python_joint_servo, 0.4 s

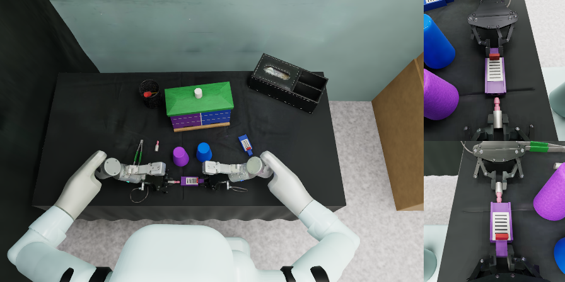R joints 28 39 -54 -91 13 15 51, 343 -6 16, -1 76 -65, 100 1 -1, 16. L joints -24 50 48 -90 -13 7 -58, 342 127 15, 0 -71 -71, -100 0 0, 12. Camera 46 -43 1177, 37 0 -93, 0 -100 -1
right.servo_j([0.482, 0.678, -0.948, -1.596, 0.226, 0.261, 0.891])
right.gripper.move(0.016)
left.servo_j([-0.421, 0.875, 0.834, -1.571, -0.230, 0.130, -1.009])
left.gripper.move(0.012)

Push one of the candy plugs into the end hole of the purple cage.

right.servo_j([0.482, 0.678, -0.948, -1.595, 0.224, 0.261, 0.891])
right.gripper.move(0.000)
left.servo_j([-0.432, 0.856, 0.841, -1.575, -0.220, 0.147, -1.008])
left.gripper.move(0.000)
